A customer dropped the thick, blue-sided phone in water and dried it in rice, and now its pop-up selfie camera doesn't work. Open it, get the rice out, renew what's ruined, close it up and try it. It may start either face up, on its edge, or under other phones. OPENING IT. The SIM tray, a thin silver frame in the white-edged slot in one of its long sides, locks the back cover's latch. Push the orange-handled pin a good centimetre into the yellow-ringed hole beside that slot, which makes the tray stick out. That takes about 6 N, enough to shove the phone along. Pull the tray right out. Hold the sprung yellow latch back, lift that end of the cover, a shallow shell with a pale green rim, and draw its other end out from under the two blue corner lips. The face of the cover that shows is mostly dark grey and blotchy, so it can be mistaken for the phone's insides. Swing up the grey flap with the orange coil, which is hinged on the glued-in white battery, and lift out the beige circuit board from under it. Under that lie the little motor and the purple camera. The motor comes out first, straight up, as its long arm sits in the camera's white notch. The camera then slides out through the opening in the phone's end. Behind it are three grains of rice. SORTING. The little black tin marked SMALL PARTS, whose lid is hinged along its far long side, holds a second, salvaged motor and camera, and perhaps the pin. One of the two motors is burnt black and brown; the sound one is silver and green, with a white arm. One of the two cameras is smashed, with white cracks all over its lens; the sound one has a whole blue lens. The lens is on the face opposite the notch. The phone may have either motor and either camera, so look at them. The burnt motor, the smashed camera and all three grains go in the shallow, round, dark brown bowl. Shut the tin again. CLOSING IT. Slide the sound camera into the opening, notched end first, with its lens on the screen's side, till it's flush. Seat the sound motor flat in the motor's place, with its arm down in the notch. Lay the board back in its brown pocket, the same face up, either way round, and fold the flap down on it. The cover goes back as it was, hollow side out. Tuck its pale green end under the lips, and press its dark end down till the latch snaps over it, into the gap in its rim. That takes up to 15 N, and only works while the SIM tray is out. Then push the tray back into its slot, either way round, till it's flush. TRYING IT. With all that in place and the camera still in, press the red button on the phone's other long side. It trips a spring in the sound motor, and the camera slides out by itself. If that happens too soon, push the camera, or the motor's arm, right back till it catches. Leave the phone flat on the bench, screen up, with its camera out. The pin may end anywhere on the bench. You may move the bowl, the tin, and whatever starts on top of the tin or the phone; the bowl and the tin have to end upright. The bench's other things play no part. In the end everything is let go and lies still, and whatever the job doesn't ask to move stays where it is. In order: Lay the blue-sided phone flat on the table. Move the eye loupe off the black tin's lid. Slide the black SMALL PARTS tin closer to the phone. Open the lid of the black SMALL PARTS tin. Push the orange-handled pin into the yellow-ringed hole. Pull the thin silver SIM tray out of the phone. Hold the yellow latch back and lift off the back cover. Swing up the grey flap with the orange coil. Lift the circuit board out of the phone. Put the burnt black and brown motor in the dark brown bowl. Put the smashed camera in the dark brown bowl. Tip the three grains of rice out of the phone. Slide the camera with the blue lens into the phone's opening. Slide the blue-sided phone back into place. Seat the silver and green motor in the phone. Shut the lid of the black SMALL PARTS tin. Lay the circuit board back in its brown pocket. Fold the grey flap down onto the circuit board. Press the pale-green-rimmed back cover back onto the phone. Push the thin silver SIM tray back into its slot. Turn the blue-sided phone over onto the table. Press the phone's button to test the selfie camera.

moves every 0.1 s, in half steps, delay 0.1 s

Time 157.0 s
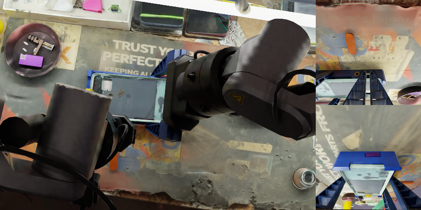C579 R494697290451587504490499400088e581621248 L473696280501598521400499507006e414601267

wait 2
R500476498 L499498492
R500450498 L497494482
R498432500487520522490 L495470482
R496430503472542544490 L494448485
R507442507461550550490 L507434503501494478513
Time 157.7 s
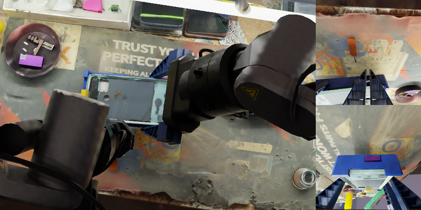C579 R492687287443582501483488402088e585620246 L473692277501598520400499507006e411600265

R511446505457546551490e554550452 L512432514502486457513e398506452
R509444507453542549490e542554456 L507434519499482452521e388520441
R511444506448538548490 L509436517495484452515
R511446505446532548490 L509436519493484452522
R511446505444528546490 L509434519491484451515
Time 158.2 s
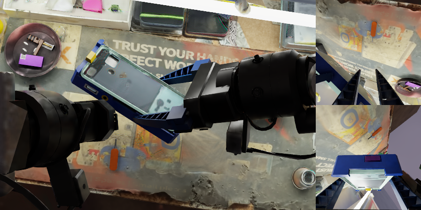C579 R493672286412548497468437430088e596631235 L476675280533592521406535495034e390600252

R510448503440522545490 L507434521489484451522
R510448503438516545490e505558477 L507434523487484453515
R510448503436510546490e496564484 L507436521485484454522
R510446503436506548490 L507434521485486452515
R508446503436500546490 L505436523481488452522
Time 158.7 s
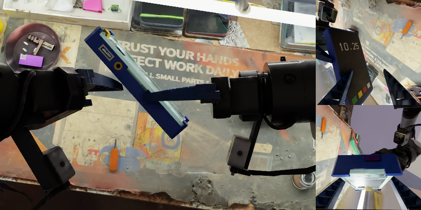C579 R494656284400505495497402482088e597644230 L479657285568571518432570479068e377602236

R508448499436494546490 L505436523479490454515
R508448499438486545490 L505436523479492454522
R508450499440482543490 L505436523477492455516
R504474501467490525490e482538499 L500466516486494474509
R502498502493498505490e491522495 L497494507495498493500
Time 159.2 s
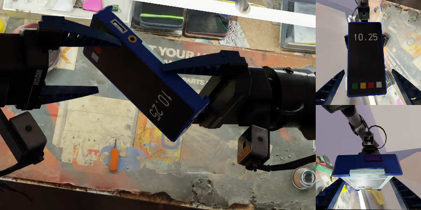C579 R495642283407463494532413537088e593654230 L482641290590542513465586463100e374604232

R505500505
R503500506
R501502504
R501502504
hold
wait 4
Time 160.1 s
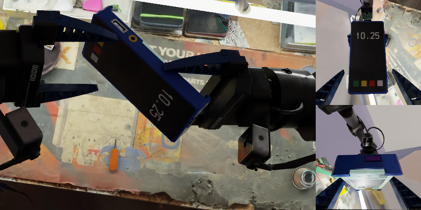C579 R496642283408462494533414538088e592656229 L481641290591541513467586461100e374604232

L518504495509486505500
L535508491515472508500
L541508490513484504500
L540510498506498501500
L531514506
L527512504
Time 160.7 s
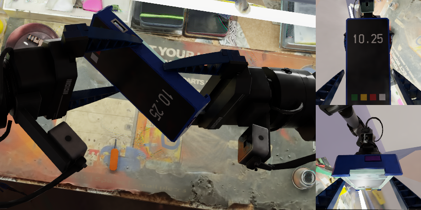C579 R496642283408462494533414538088e592656229 L489643290586543527468587463100e375603233

L515506504502500500475
L504500501502500500475
L500498502500500500485
L500498500500500500488
L500498500500500500488
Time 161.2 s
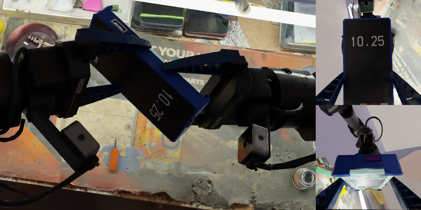C579 R496642283408462494533414538088e592657229 L492645291586543526468587463088e376604236

L500500500500500500488
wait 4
R502500500500500500514
hold
R500502500500500500510
hold
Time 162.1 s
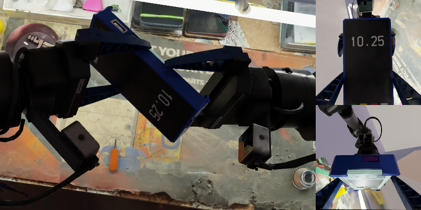C579 R496642284408462494534414538099e592656229 L492645291586543526468587463088e376604236

R524512501
R549522501
R559528506 L487538496467492509490
R560526508 L473580492432484518490
R545540506529510474500 L469602496425476527490
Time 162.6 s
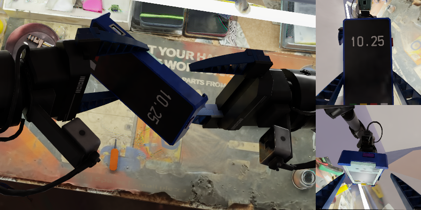C579 R505646283408462494533414538100e594655227 L490650290583551521466578447088e378604238

R531556504559518445500e534456481 L474606502428470533490
R525548503571512435500e536442483 L484616504435464540490
R524542499572504439500 L491622509440458543490e571518589
R512540502572494441500 L499626504446456546490e588526592
R503540504572486441500 L506626501448454548490
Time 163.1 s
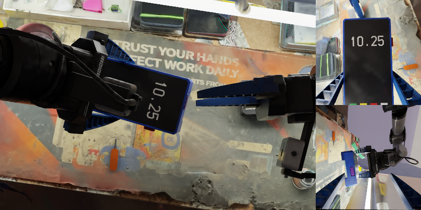C579 R512660284401512494489402485100e600644224 L485680290557582503478519404088e390605255

R491538507573478445500 L506574499472476530490
R483540509571472445500 L502520502495496509490
R475542512567464448500 L497498505
R471542512565458448500e471484549
R465546509557452449500e458490559
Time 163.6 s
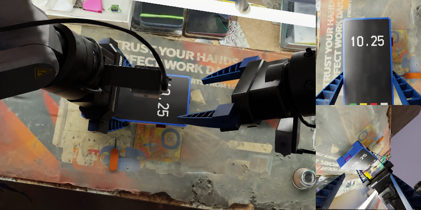C579 R510673286422563497460447426100e598633231 L486692290542591496492499400088e403608264

R459544508553448450500
R458552506547444449500
R456558504541442448500
R470534500522466471500
R485506496507488493500
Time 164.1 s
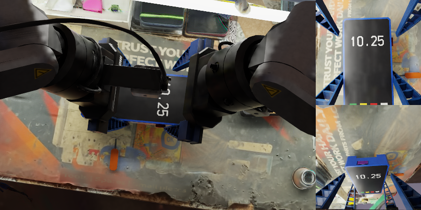C579 R501687289457590502488497401100e585630246 L485692290542591496492499400088e402608264

hold
hold
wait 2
L500512500
L498524500
L500522498
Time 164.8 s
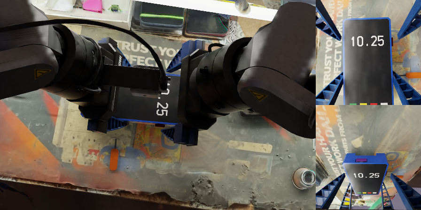C579 R501687288459591503491499400100e584630247 L485694290542591496492500400088e402608265

L502516498
L504508497498502500514
L502504498
L500500500500500500496
L500502498500500500489
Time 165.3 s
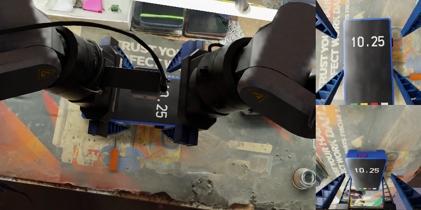C579 R501687288459591503491499400100e584630247 L485696290542591495491499400097e403609265

L500502498498500500493
hold
hold
hold
L500500500500500500512
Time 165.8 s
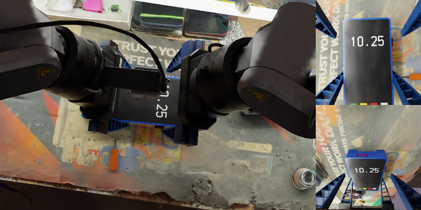C579 R501687288459591503491499400100e584630247 L485696290542591495491499400089e403609265

L500500500500500500512
L500500500500500500508
hold
hold
hold
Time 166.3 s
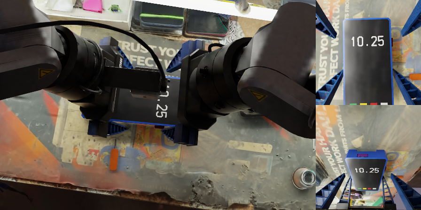C579 R501687288459591503491499400100e584630247 L485696290542591495491499400100e403609265

hold
L500464500
L500428500
L505442503
L503480504e493500497
Le494508501
hold
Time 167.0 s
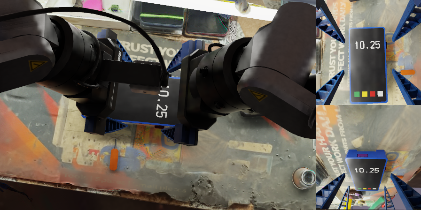C579 R501687288459591503491499400100e584630247 L485687290542591495491499400100e402606263

hold
hold
R494514501 L466486501
R486528502 L432470502
R486540498 L418462506
R490542499 L422462503
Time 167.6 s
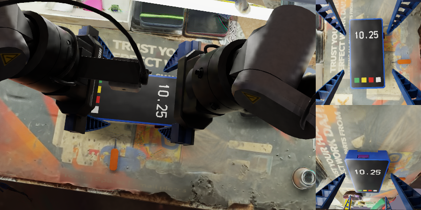C579 R499690289459591504492500400100e583631248 L476684290541591495491499400100e396606259

R496530499e496500503 L422464503
R498516498e498490502 L422464503e451506455
R502504502500502498478 L454478503e470508474
R502500500500502498478 L486492502
R502500500500500500487
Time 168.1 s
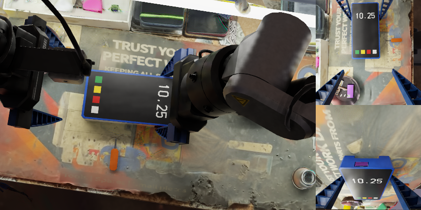C579 R498695289459591503491499400090e582632248 L460676291542591495491498400100e386605250

R500500500498500500490
R500500500498500500490
R500500500500500500490
hold
hold
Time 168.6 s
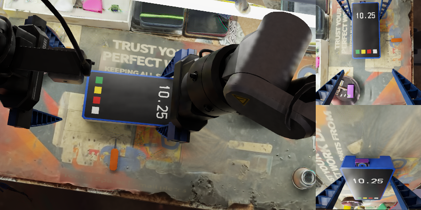C579 R498695289459591503491499400088e582631248 L460676291542591495491499400100e386605250

hold
hold
hold
hold
hold
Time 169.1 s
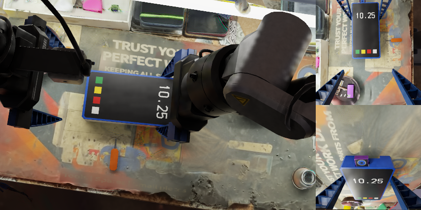C579 R498695289459591503491499400088e582631248 L460676291542591495491499400100e386605250

R500500500500500500514
R500500500500500500513
R500468500500500500509
R500436500
R517424506
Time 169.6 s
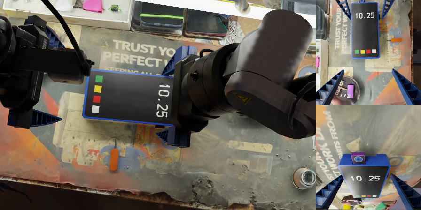C579 R498692288459591502491498400100e583630248 L460676291542591495491499400100e386605250

R535430505
R549438503
R553440502e530454471
R535466505e519466481
R515490508
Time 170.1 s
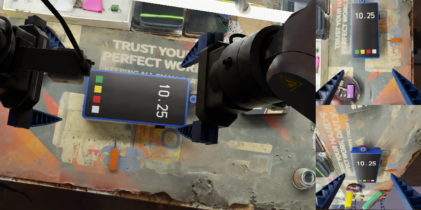C579 R507676288459591502492499400100e587621244 L460676291542591495491499400100e386605250

hold
hold
hold
hold
hold
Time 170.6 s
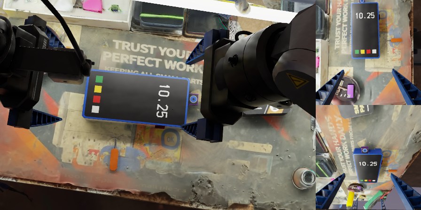C579 R508675288459591503491499400100e588620244 L460676291542591495491499400100e386605250

hold
hold
hold
hold
hold
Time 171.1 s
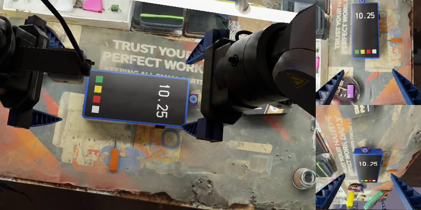C579 R508675288459591503491499400100e588620244 L460676291542591495491499400100e386605250

hold
hold
hold
hold
hold
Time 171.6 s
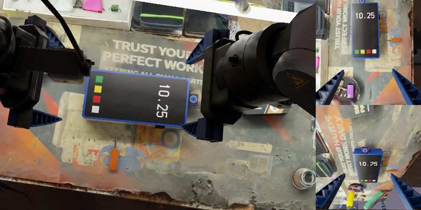C579 R508675288459591503491499400100e588620244 L460676291542591495491499400100e386605250

done
